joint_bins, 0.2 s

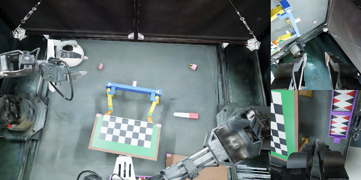R joints 28 37 -43 -16 96 27, -204 13 175, 26 11 -96, -97 0 -26, 0. L joints 20 -40 40 1 31 39, 120 159 312, 30 -81 -51, 83 -5 56, 37. Camera -184 -12 924, 35 0 -94, 4 -100 1

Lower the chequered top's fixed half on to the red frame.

120 139 121 132 136 132 0 128 128 128 128 128 128 152
